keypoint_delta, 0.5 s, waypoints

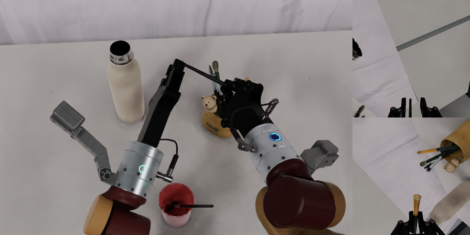R 88 557 413, -28 32 91, -46 78 -41, 6. L -1 519 421, 33 -23 91, 32 -89 -34, 24. Camera 782, 0 85 53, 100 0 0

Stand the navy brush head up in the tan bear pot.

R516512500475489494494485502 L464507479542503478523497494
